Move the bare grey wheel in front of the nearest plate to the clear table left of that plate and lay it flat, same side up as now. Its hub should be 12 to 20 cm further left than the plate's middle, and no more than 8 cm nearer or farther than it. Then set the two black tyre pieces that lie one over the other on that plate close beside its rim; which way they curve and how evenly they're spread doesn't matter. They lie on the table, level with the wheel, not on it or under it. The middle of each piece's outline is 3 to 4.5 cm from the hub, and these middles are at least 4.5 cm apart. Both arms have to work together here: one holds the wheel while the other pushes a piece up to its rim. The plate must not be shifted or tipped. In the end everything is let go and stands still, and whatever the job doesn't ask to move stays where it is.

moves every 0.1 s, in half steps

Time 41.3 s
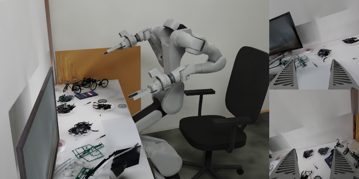C520 R444618767414535463475533591120e555651810 L493653630412534468477530593119e641620703

R498506493502496501460 L498504512501508498462
R497512486503490499460 L496510522502514494462
R497514480503486499460e501490520 L493510530502518494480e526508437
R494514481504486500460e505486526 L491508529501518496500e530506426
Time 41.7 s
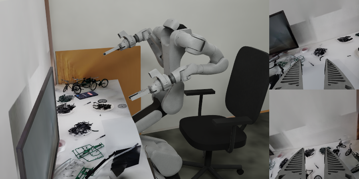C520 R444619765416535459470532590067e554651811 L493654633411537474485529594079e643621698

R499518480505488498460 L492510533500520494500
R499518480503488497479 L492512533502518494500
R499518480503486497500 L493508531502518494500
R496514482504486500500e500486523 L493510531502518494500e504512450
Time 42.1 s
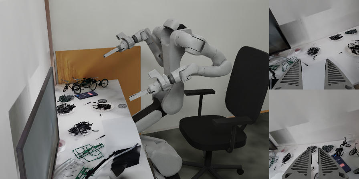C520 R443623761420538453463531588022e552650813 L492657639410541486499529596081e645623689

R496508488504492500500e516482525 L492504521501512496500e505508459
R501512485503492499500 L494506523501512496500
R498516482503490499500 L494508528501516496500
R496516482503488499500e499486521 L493510530502518494500
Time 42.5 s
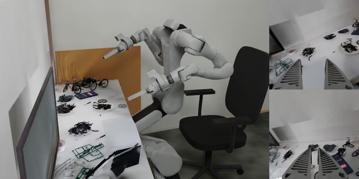C520 R442626758424539449457528586022e552648816 L491659645411545497510528595081e645625681

R496512482503486499500e505478532 L493512530502518494500
R501510485501490496500 L495506519503512497500
R499512487503492497500 L495508519501512496500
R497514484503490499500 L495512526502516494500
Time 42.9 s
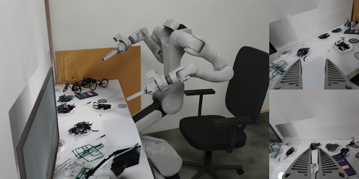C520 R442628756428541444451527583022e552645821 L490661649412548506521526594081e644628674

R496514482503488499500e501484520 L493512530502518494500
R496512482503488499500e508474531 L493510530502518494500
R501512485503492499500 L495506519501512496500
R499512487503492499500 L496508518501512496500
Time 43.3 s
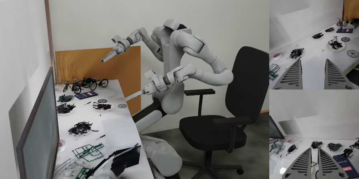C520 R441630753431542441446526580022e551642824 L489663653415550515530525592081e641631668

R497514484503488499500e501476526 L495512524502514494500
R496514482503486499500e502468535 L494512528502518494500
R499518478503488497500 L493510530502518494500
R500512487503492497500 L496506518501512496500
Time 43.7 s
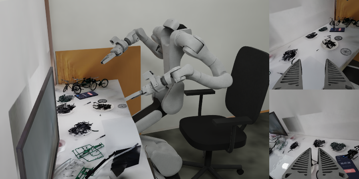C520 R440633749437544436440524576022e550638829 L489665659419554525542522588081e637634658

R498508489503492499500e502470529 L495506519501512496500
R497512484503490499500e505462534 L495510526501516496500
R499518480503488497500 L493512530502518494500e481496437
R498520482503488497500 L495512530502518494500e479492430
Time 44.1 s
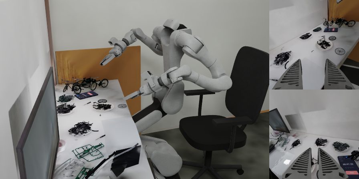C520 R440635747441546433436524573022e549633833 L488667664424555533551519584081e634635651

R498510489503492499500e497474520 L497510514500512496500
R497506486502492501500e495470524 L496508516500512496500
R497512486504490500500 L497510525502514494500
R498518482503488499500 L496512528502518494500e470488438
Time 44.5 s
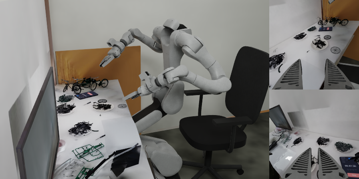C520 R439638744447548430431522568022e547629837 L487669669430558542560517578081e629635641

R496516482503486499500 L494512528502518494500e468482432
R495506485502492501500e482480513 L497510514500512496500
R494504487502492501500e482478515 L496508516500512496500
R497512484503490499500 L497510525502516494500
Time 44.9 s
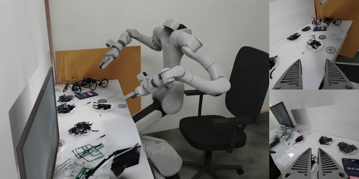C520 R439639742451549428427521565022e544626838 L487671672435560548567514573081e625633633

R496516482503488497500 L495510526502518494500e460482442
R496512482503488499500 L493510525500518494500e458476440
R494504487502492501500 L495508513498512495500
R494504487502492501500 L495506513500510496500
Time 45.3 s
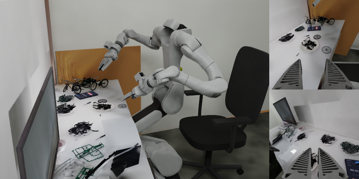C520 R438642739457552426423521560022e539624840 L486673677443562555575511565081e617630624

R496510483503490499500 L498510523502514494500
R494512481503488499500 L495512526502518494500e454474453
R492510482504488501500 L493510525501518496500e451468448
R494504487502492501500 L495506509499512497500
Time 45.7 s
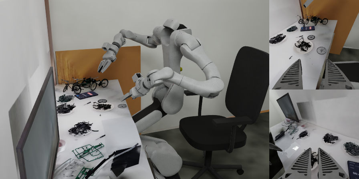C520 R438645736463554424418520554022e534621841 L486676683453563562582506557081e609626616

R497504486502492501500 L494504511499512497500
R496508483503488499500 L495508524501516496500
R494510483503488499500 L491506524501518496500
R492510482504488501500 L490504522500518496500e439472462
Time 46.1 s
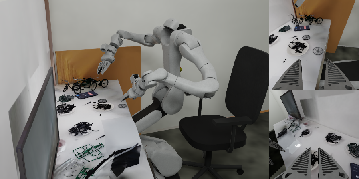C520 R437648733470556423415520548022e528618841 L486678688463564568588502547081e600625611

R494506487502492501500 L489500511499512497500e457466467
R493502489502494501500 L488502504498506499500
R496506488502492501500 L491508518500504500500
R497506486502490501500 L491508524500506500500
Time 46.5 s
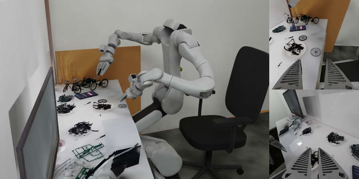C520 R437649731473557422413520544022e525615841 L485679691467564569591501542081e594622608

R495506485502492501500 L489510524e469494491
R494506487502492501500 L487510519500504500500e467494490
R494506487502492501500 L490510520501506498500
R494506487502492501500 L488508521
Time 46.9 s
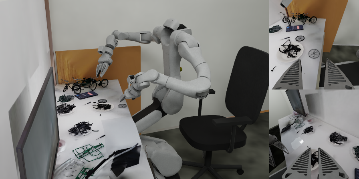C520 R436652728479558422410519539022e520612841 L484682697471564571592499538081e588623606

R494506487502492501500 L486508520
R493506489502492501500e474502490 L487514519
R493506489502492501500e473504488 L486514520
R492498488502492501500 L486514520
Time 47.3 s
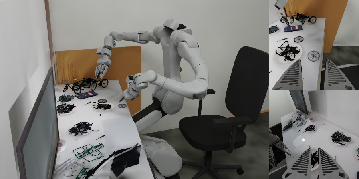C520 R436654726483560421408520534022e516612840 L483685702472564571593499538081e584625608

R493500491502492501500 L487512519
R493500491502494501500 L488512515
R493504489502494501500e476506489 L489512513
R497504486502492501500e475510486 L489512511
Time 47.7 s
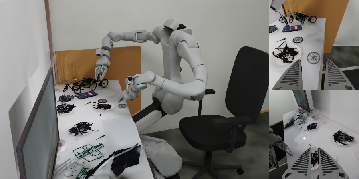C520 R436656724488561422407520530022e512610839 L481687706471564571593499538081e582628609

R490494488501492503500 L488510508
R489496489501494503500 L488510508
R491500490502494501500 L491510507
R495500490500494500500e480514486 L491508507
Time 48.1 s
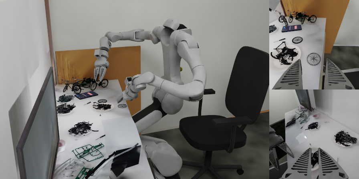C520 R435658723492563422406520526022e508608837 L480689708471564571593499538081e580630610

R492496493501494503500e481528482 L492508505
R492488488 L492506504
R493490489499496502500 L493506502
R498502493500494500500 L495506502
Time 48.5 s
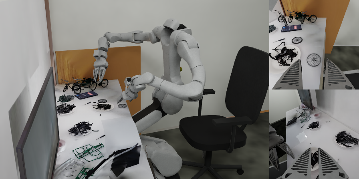C520 R435659721494563423405520523022e505611835 L480690709471564571593499538081e579631611

R492496493e484530479 L495506502
R492496493501496503500e484542475 L495506502
R500496487 L494504500
R498494489500496500500 L494504500
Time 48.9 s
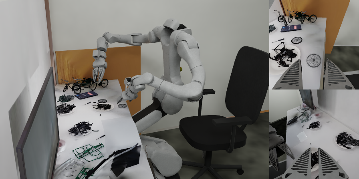C520 R434659720496563423404519521022e503616832 L479691710471564571593499538081e579631611

R500500494e487522482 L494504500
R494498498500498500500e491526479 L496504499
R499496491 L496504499
R498500493500496500500 L496506500
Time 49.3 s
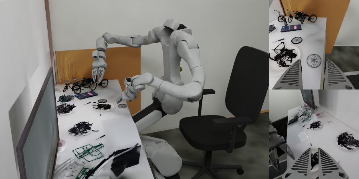C520 R434659719498564423404519519022e501619829 L479691711471564571593500538081e578632611

R499502497 L496506500
R495498496e490514486 L494504500
R496500494500498500500e489518483 L496504500
R501498492501496498500 L496504500
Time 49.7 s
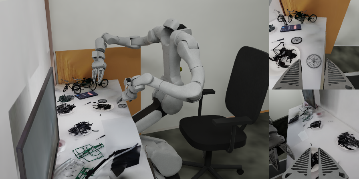C520 R434660718499564423403519517022e500621828 L479692711471564571593500538081e578632612

R500500496 L496504499
R494498498 L496504499
L496504499
Re496510492 L496502499
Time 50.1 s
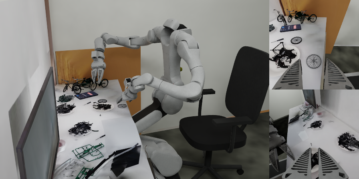C520 R433660718500564423403519516022e499621827 L479692712471564571593499538081e578632612

Re498510493 L495502496
L497502497
hold
hold
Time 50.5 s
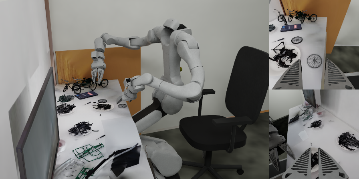C520 R433660718500565424403519517022e498622826 L478692711471564571592500538081e577632612

hold
hold
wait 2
L497508514
L494518528
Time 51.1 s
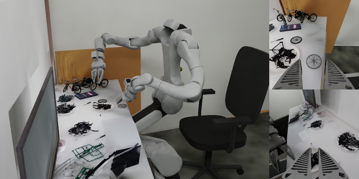C520 R433660718500565424403519516022e498622826 L478693712471564571593500538081e577633612

L490518528
L490514522
L492512516
L494512511
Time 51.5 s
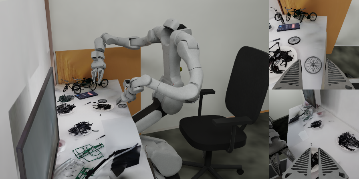C520 R433660718500565424403519516022e498622826 L477697718471564571593500538081e574636615

L495512507
L496510505
L496504505
L497504503
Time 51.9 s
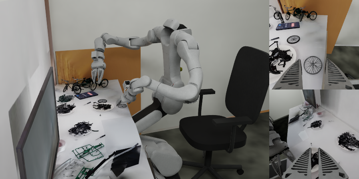C520 R433660718500565424403519517022e498622826 L477699718471565571592499538081e574637616

L497508501
L497506501
L499506502
L499506502
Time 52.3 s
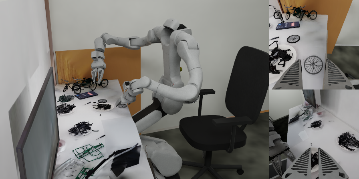C520 R433660718500565424403519517022e498622826 L476700719471565571592500538081e574637616

L499504502
hold
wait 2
L499500502500500500495
L500500500500500500495
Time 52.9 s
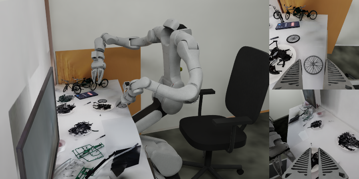C520 R433660718500565424403519517022e498622826 L476701719471564571592500538078e574637616

L500500500500500500494
L500500500500500500494
L500500500500500500495
L501500498500500500494
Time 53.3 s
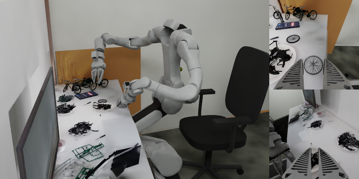C520 R433660718500565424403519517022e498622826 L476701719471564571592500538069e574637616

L500500500500500500494
L500500500500500500494
L500500500500500500494
L500500500500500500494
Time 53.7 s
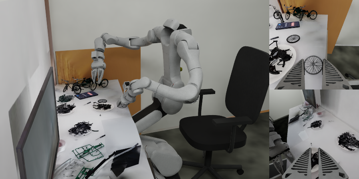C520 R433660718500565424403519517022e498622826 L476701719471564571592500538061e574637616

L500500500500500500494
L500500500500500500494
L500500500500500500495
L500500500500500500507
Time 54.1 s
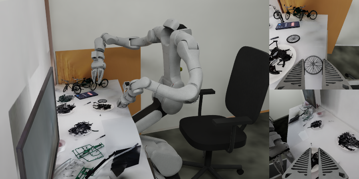C520 R433660718500565424403519517022e498622826 L476701719471564571592500538060e574637616

R507510494506486507500 L500492500
R511518489512472513500 L500482500
R506510485513468516500 L500474494
R497500486511472517500 L500472489
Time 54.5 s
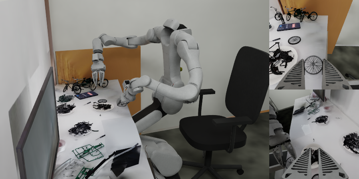C520 R436665717508571430401514503022e494619824 L476698718470564571592500538060e574637616

R496494488506480513500 L499478491
R500498489505482510500 L499484485500498500500
R503506491507482509500 L498486478
R505506487507482509500 L500490477
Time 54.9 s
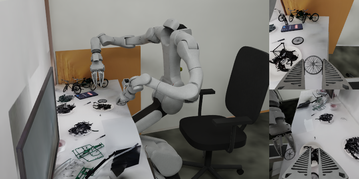C520 R437666715512575435401507490022e489618821 L475694715469565570592501539060e574635614

R502502488505484508500e479482492 L501492481501498498500
R503502491504486506500e482478497 L498494478
R496498494504488508500 L500498477
R498500495504488508500 L499500474503498499500
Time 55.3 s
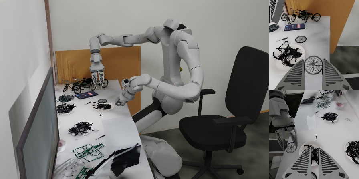C520 R438667714514579440402502479022e485615819 L473693709468565569591501541060e576633612

R503506493504488506500 L499500474
R505508493504488506500 L499502474
R505506493502488505500e485480499 L499500478501498498500
R505506493503488503500e485476499 L498500478
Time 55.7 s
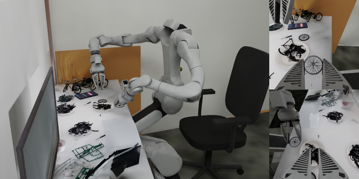C520 R440670713517581444404501472022e484615818 L472693704467564569591501542060e577632611

R493498495504490508500 L498500476
R496498494505488508500 L497500473501498498500
R507506492504488506500 L497500473
R508506490504488506500e485482494 L499500474
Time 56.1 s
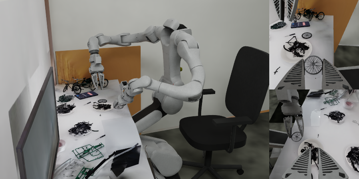C520 R439671712517584448406497465022e481612816 L471694698467565568590500543060e579630610

R508508495505488504500e486478497 L498500476503498499500
R496496492504488508500 L498500476e511498500
R498500493504488508500 L498502476
R507508494504486506500 L496502475500498500500
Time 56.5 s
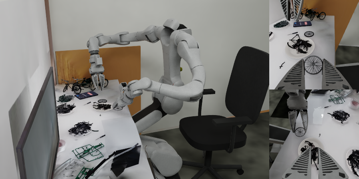C520 R440671711517586453410495457022e478610814 L470694692466564569590500545060e580629609

R507510494505486504500e485480490 L493500472
R507510492505486504500e484476492 L496502471500498500500
R493492491502490507500 L497500480
R496498492504488508500 L498500482501498498500
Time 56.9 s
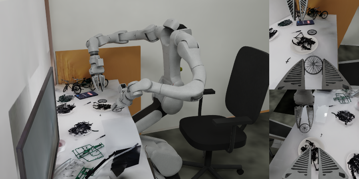C520 R440672710518588456413493451022e476607813 L469694687465565568589501546060e581628609

R507510494506486507500 L498498478
R510512491508484507500e483478487 L495498473
R510512491508482507500e481472487 L495498473502498501500
R496494488502488507500 L496496482e502482490
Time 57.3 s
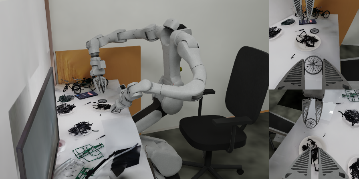C520 R442675709518591464420493441022e473604810 L468694682464565567588500547060e581626608

R497500490504486508500 L499500485e500482489
R507514494509480510500 L495500474500498500500
R512514490509476510500e479474477 L492500471
R514516486511472511500e474468471 L495502474
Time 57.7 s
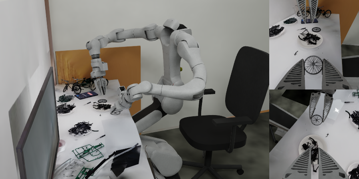C520 R444678708517595472429492430022e470602806 L467695677463565567588500548060e581624606

R503506482512470515500 L495504474503498499500
R504504484507480511500 L496500483
R511512489509478510500 L497504490
R512520492513470511500e477468464 L498508495e496490494
